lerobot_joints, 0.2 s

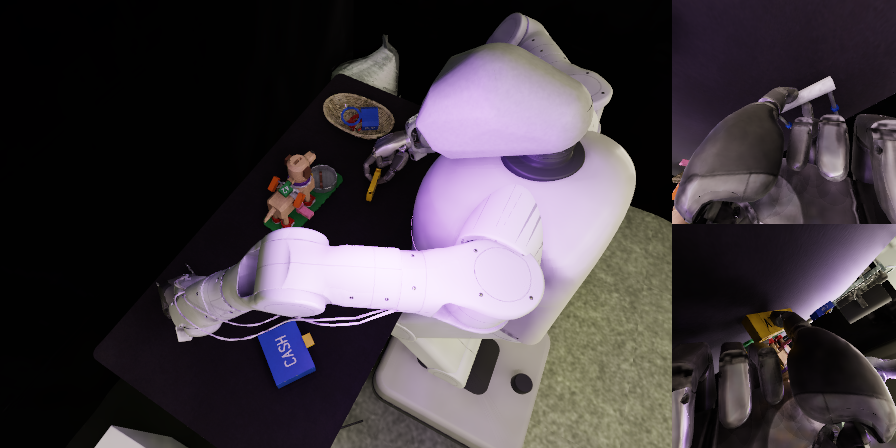R joints 84 -55 -45 90 -67 -36 18, 364 -175 16, -5 64 -76, -100 -8 -1, 11, tips -42 -85 195, -43 -104 196, -25 -77 96, -5 -81 91, 14 -87 80. L joints 106 -30 -86 57 -57 -23 11, 546 426 45, 3 19 -98, 100 -5 2, 15, tips -39 84 193, -40 108 194, -22 72 103, -2 75 100, 16 82 87. Camera 62 534 1045, 27 -43 -86, -85 -53 0
{"right_j1.pos": 84.3, "right_j2.pos": -54.7, "right_j3.pos": -45.4, "right_j4.pos": 89.7, "right_j5.pos": -67.0, "right_j6.pos": -35.9, "right_j7.pos": 18.2, "right_grip.pos": 12, "right_thumb_x.pos": -42.1, "right_thumb_y.pos": -85.3, "right_thumb_z.pos": 194.8, "right_index_x.pos": -42.7, "right_index_y.pos": -104.4, "right_index_z.pos": 196.1, "right_middle_x.pos": -25.5, "right_middle_y.pos": -76.6, "right_middle_z.pos": 96.1, "right_ring_x.pos": -5.2, "right_ring_y.pos": -81.3, "right_ring_z.pos": 91.4, "right_little_x.pos": 14.1, "right_little_y.pos": -86.7, "right_little_z.pos": 80.5, "left_j1.pos": 105.8, "left_j2.pos": -30.2, "left_j3.pos": -86.2, "left_j4.pos": 56.8, "left_j5.pos": -56.8, "left_j6.pos": -23.1, "left_j7.pos": 11.0, "left_grip.pos": 16, "left_thumb_x.pos": -39.4, "left_thumb_y.pos": 84.4, "left_thumb_z.pos": 192.7, "left_index_x.pos": -39.9, "left_index_y.pos": 108.1, "left_index_z.pos": 193.6, "left_middle_x.pos": -21.9, "left_middle_y.pos": 71.8, "left_middle_z.pos": 103.0, "left_ring_x.pos": -2.0, "left_ring_y.pos": 75.1, "left_ring_z.pos": 100.0, "left_little_x.pos": 16.0, "left_little_y.pos": 82.4, "left_little_z.pos": 87.5}

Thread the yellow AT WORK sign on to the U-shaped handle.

{"right_j1.pos": 85.7, "right_j2.pos": -55.8, "right_j3.pos": -45.8, "right_j4.pos": 91.4, "right_j5.pos": -67.8, "right_j6.pos": -35.3, "right_j7.pos": 17.4, "right_grip.pos": 0, "right_thumb_x.pos": -42.5, "right_thumb_y.pos": -84.6, "right_thumb_z.pos": 195.2, "right_index_x.pos": -42.5, "right_index_y.pos": -103.8, "right_index_z.pos": 195.8, "right_middle_x.pos": -25.6, "right_middle_y.pos": -76.7, "right_middle_z.pos": 96.0, "right_ring_x.pos": -5.2, "right_ring_y.pos": -81.2, "right_ring_z.pos": 91.5, "right_little_x.pos": 14.0, "right_little_y.pos": -86.7, "right_little_z.pos": 80.5, "left_j1.pos": 105.8, "left_j2.pos": -30.2, "left_j3.pos": -86.2, "left_j4.pos": 56.8, "left_j5.pos": -56.8, "left_j6.pos": -23.1, "left_j7.pos": 11.0, "left_grip.pos": 4, "left_thumb_x.pos": -39.4, "left_thumb_y.pos": 84.3, "left_thumb_z.pos": 192.7, "left_index_x.pos": -40.0, "left_index_y.pos": 108.2, "left_index_z.pos": 193.6, "left_middle_x.pos": -21.9, "left_middle_y.pos": 71.8, "left_middle_z.pos": 102.9, "left_ring_x.pos": -2.0, "left_ring_y.pos": 75.2, "left_ring_z.pos": 100.0, "left_little_x.pos": 16.0, "left_little_y.pos": 82.4, "left_little_z.pos": 87.4}
